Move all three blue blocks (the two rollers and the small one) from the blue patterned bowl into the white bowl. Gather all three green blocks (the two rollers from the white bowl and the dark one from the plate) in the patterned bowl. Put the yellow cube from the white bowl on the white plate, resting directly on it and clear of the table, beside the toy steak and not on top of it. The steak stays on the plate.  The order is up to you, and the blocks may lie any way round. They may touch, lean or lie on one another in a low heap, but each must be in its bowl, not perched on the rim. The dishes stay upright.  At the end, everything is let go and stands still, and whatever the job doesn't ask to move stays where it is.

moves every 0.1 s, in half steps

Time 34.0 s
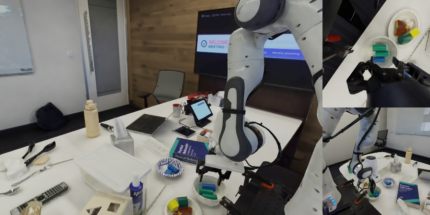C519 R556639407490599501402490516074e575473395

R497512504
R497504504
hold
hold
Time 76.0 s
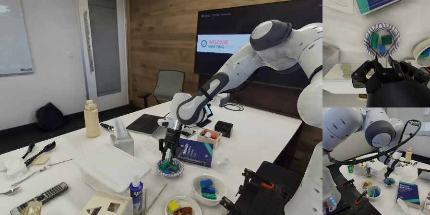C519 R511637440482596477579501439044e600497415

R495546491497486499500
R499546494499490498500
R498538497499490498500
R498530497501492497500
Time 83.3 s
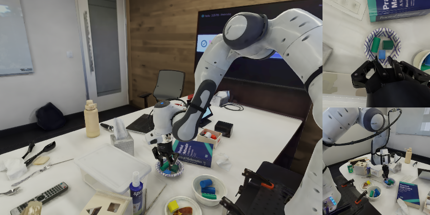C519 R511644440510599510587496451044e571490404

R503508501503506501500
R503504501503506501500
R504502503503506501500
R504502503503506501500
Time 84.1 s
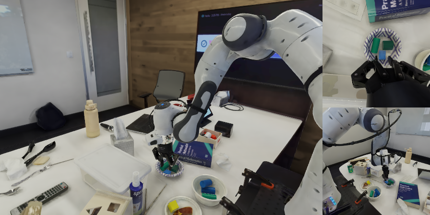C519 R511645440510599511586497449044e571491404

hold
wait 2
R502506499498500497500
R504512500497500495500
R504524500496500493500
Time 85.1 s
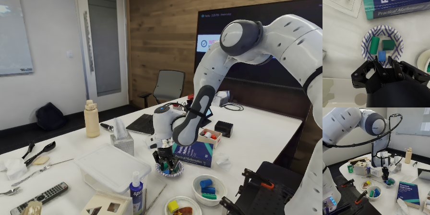C519 R512650439511599510585496448044e570495405

R503524505499498494500
R501514506499496494500
R501506506499496494500
R501500506500496496500
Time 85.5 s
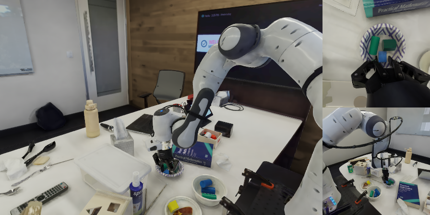C519 R512653439511599509585495448044e569497406

R501500506500496496500
R503500505499496494500
R503500505499496494500
R502500503500496496500
hold
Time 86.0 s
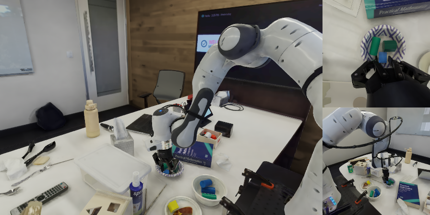C519 R512652440513599510586494449044e569497406

hold
hold
hold
hold
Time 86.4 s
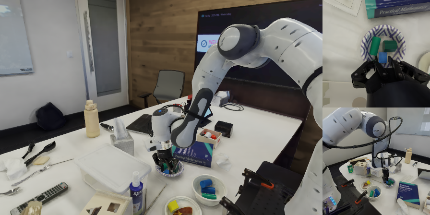C519 R512653440513599509586493450044e569498406

hold
hold
R500500500500502500460
R500500500500500500460
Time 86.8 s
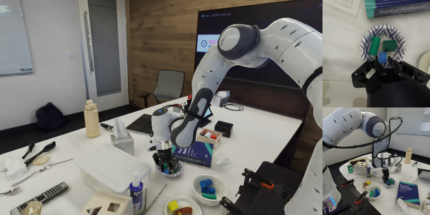C519 R512653440513599509586493449037e569498406

R500500500500500500460
R500498500500500500468
R505482493499500498471
R511466487496500497471
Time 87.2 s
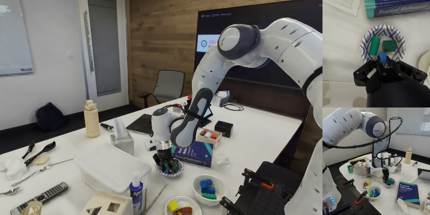C519 R512653440514599509586493449029e569497406

R513430486496500497471
R513396486
R537368472498504501490
R565354460497506504490
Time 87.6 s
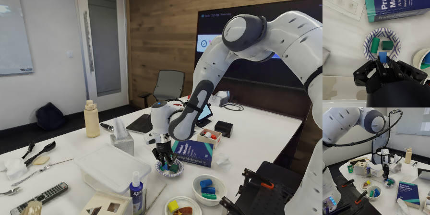C519 R511642440513599508585493448029e572489404

R609362437496510505490
R643374419495512507490
R662406404495514512490
R669432393494516515490
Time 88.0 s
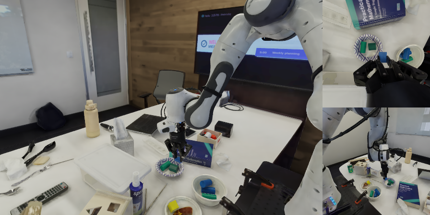C519 R528628433511599505582494443029e584473398

R670454385494518515490
R666468387494518515490
R651474398497518515490
R637476404497518515490e545444445
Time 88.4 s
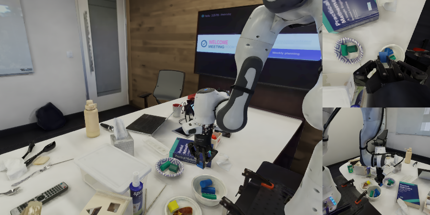C519 R552626420505600500577496437029e594463392

R604486420498514513490e524464461
R575494433500512512490
R539508451502506508490
R512520464501504506490
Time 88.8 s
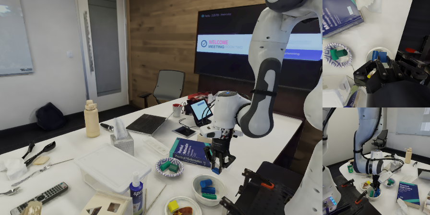C519 R565627414502600499574498433029e595461390

R495528471500504504490
R486536476498502505490
R487532480498502505490
R489528483497502506490
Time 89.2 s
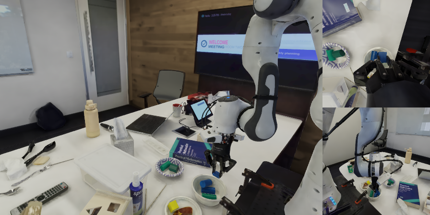C519 R565631412503600501574498433029e588465392

R490518485497502506490e490522519
R491510484497502506490
R491502484498502508490
R492500482498504508490
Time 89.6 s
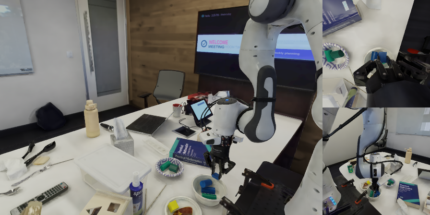C519 R565633413503600501574498433029e586467394

R492498482497504506490
R491498480497502506490e507502505
R492498482497502506490
R494498485
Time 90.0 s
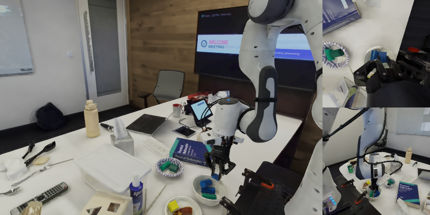C519 R564633411501600500574499433029e586467394

R498498492
hold
hold
hold
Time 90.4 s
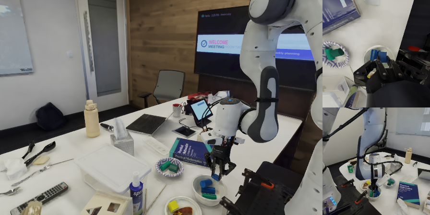C519 R564633411500600499573500432029e587467395

hold
hold
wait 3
R503500498
R504502495
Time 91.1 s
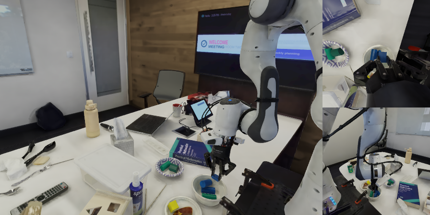C519 R564633410499600499574500432029e587467395

R506510494
R507518496
R505530502
R499540507
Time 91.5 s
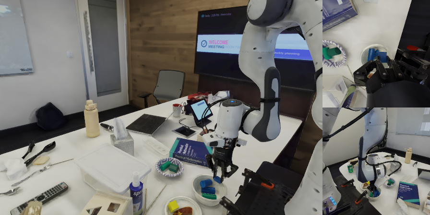C519 R566634408500600499574500432029e586468395

R495546512
R495550516
R497548515
R497544515
